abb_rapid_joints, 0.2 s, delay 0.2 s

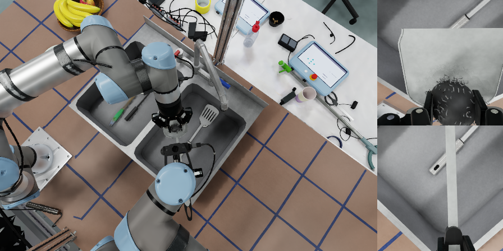R joints 90 -98 101 -92 -91 -49, 435 -246 302, -2 -2 -100, 76 -65 0, 20. L joints -113 -124 -52 -103 66 -71, 546 -117 296, -28 -32 -91, 76 -65 -1, 40. Camera 492 -229 976, 13 12 -98, 64 -77 -1
T_ROB_R: MoveAbsJ [89.9,-97.9,100.9,-92.3,-91.3,-49.0], vmax, fine, tool0;
T_ROB_R: g_MoveTo 20.3;
T_ROB_L: MoveAbsJ [-112.8,-124.4,-52.1,-102.7,66.2,-70.5], vmax, fine, tool0;
T_ROB_L: g_MoveTo 39.7;

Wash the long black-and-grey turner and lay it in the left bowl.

T_ROB_R: g_MoveTo 0.3;
T_ROB_L: MoveAbsJ [-115.1,-123.5,-53.3,-101.3,65.8,-72.9], vmax, fine, tool0;
T_ROB_L: g_MoveTo 0.0;
